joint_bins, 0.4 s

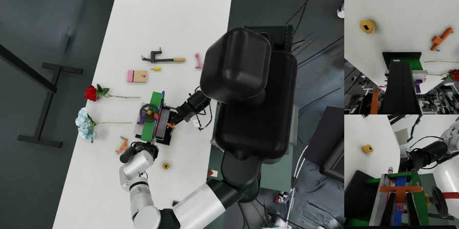R joints 0 -29 45 -107 -168 6 27, 232 29 188, 61 77 -20, 27 3 96, 20. L joints -86 71 -101 -102 102 32 -39, 325 168 171, 0 -39 -92, 100 -1 0, 22. Camera 198 234 1250, 5 -22 -97, -98 -22 0

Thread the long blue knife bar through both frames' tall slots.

125 126 132 126 151 120 128 0 128 129 128 128 128 128 128 0
